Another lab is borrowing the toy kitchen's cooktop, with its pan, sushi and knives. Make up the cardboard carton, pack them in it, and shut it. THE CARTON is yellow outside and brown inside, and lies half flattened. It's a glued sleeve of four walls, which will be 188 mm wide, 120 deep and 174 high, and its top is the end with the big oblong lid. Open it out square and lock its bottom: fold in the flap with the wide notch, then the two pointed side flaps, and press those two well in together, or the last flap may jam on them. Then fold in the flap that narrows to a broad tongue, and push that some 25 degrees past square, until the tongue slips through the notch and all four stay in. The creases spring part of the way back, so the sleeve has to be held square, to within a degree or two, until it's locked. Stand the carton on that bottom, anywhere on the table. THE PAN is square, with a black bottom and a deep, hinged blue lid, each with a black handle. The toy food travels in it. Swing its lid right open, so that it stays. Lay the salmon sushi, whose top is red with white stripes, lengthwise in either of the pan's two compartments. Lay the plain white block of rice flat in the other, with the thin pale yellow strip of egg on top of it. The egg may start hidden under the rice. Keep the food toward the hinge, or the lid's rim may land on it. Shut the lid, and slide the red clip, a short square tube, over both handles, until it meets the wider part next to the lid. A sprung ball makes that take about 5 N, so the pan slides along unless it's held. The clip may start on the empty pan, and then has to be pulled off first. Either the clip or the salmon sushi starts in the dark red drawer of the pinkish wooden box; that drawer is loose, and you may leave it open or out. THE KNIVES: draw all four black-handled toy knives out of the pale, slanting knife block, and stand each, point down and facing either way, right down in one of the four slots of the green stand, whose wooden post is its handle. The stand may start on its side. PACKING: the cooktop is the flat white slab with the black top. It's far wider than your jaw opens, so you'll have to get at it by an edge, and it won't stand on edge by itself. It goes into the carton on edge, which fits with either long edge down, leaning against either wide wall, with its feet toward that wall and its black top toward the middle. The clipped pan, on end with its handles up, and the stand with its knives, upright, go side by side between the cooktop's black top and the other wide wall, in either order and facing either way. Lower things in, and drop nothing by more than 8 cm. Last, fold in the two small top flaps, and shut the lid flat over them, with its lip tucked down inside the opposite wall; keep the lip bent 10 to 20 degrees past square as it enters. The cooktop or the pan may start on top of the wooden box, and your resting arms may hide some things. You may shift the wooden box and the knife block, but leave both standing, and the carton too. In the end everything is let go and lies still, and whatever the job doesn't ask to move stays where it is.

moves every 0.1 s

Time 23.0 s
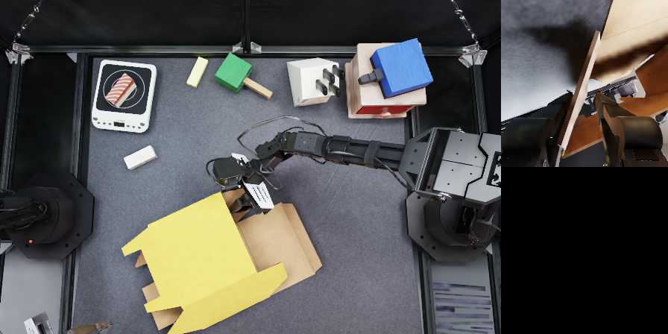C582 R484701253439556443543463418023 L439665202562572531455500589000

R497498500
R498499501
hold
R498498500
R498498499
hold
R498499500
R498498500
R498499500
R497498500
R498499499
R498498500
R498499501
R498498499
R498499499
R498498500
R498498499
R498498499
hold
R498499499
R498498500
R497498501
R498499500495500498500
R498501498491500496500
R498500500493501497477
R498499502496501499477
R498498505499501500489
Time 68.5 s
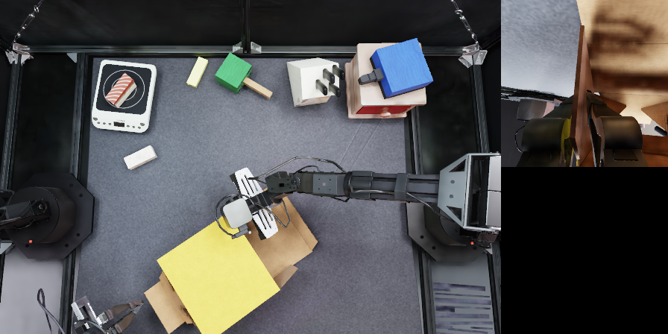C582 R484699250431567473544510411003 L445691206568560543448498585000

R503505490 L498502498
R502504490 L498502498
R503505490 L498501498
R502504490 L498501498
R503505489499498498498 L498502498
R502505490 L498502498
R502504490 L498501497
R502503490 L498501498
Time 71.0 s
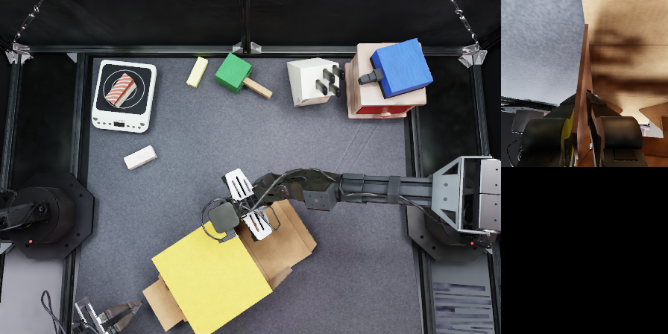C582 R482700250439575476546509412003 L441701203572553545447501585000

R500505496 L498506505
R500506498 L497506506
R500505498 L497506506
R500506497 L498505506
R500505497 L498505506
R500506497 L498505506
R501506496 L498505506
R499505498 L498505506
R501507497 L498505505
R500505496 L498505505
R500506497 L497505504
R500505497 L498504504
R501506496 L498504503
R500505498 L498504504
R501507497 L498504504
R500505498 L498505504
R501507497 L498505504
R500507496 L498504505
R500505496 L498504504
R501507496 L498504504
R500506497 L498504505
R500505497 L498503504
R500506498 L498504504
R501506496 L500504506502499500500
R501507497 L503504507502499499500
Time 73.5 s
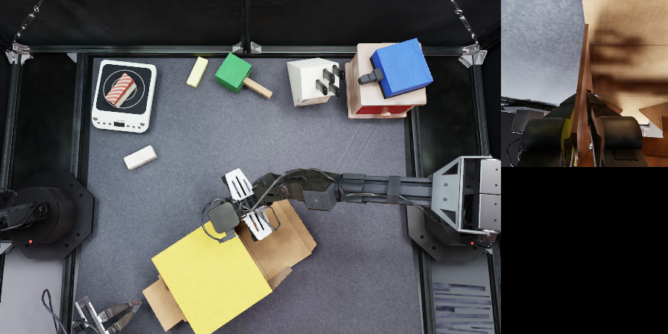C582 R482700250439575476546509412003 L441701204572552545447501585000

R500505496 L505505509503498499500
R500505496 L504504509503498499500
R501507497 L504504509503498499500
R500505496 L504504509503499499500
R501507497 L505504511504498499500
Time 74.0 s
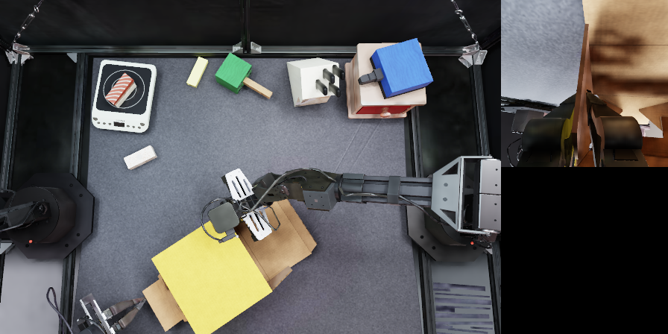C582 R482700250439575476546509412003 L444702206573550546446500584000

R500506497 L504504510503498499500
R501506496 L504504509503498499500
R500505497 L506503510502498499500
R500505497 L507502512503498499500
R500506497 L506502511503498499500
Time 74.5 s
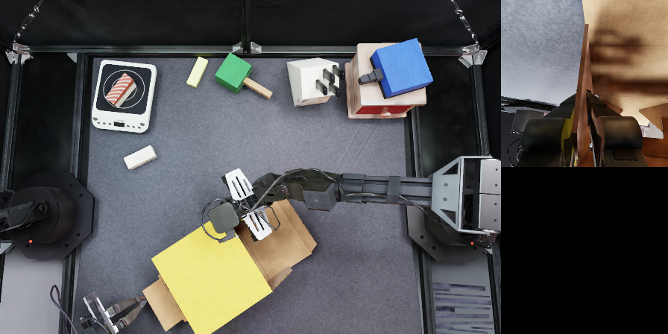C582 R482700250439575476546509412003 L445702207573549547446500584000

R501506496 L507501512502498499500
R500506496 L508501513
R500506497 L508500513
R500505497 L507500511
R500506497 L506499509
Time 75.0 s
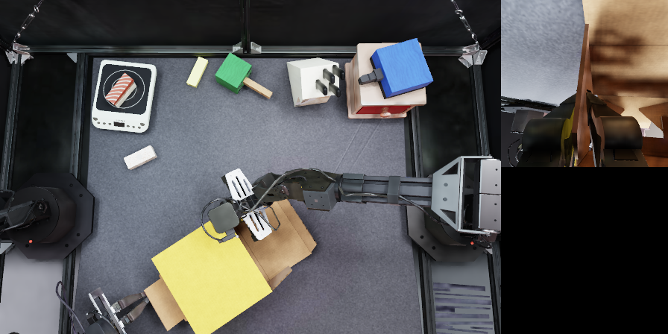C582 R482700250439575476546509412003 L448702209573548548446499584000

R500506496 L507498508
R500506498 L507497510
R500507497 L506497508
R500505497 L506498509
R500505497 L506498510
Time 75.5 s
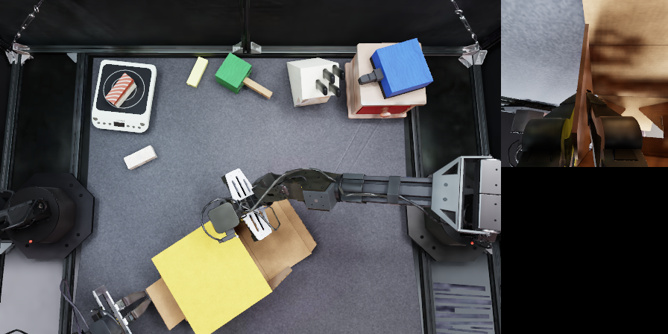C582 R482700250439575476546509412003 L450701211573548548445500584000

R500506497 L508497510
R500506496 L506498508
R500506498 L506498510
R500506498 L507498509
R500505497 L508497510
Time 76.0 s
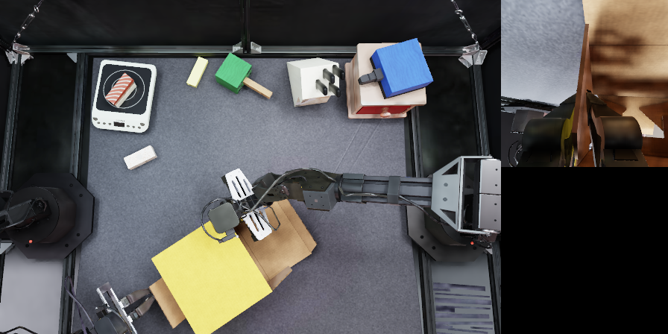C582 R482700250439575476546509412003 L453701212573548548446500584000

R500505497 L507497510
R500506497 L506498510
R500506497 L507498511
R500506497 L509498511
R500506498 L507498511
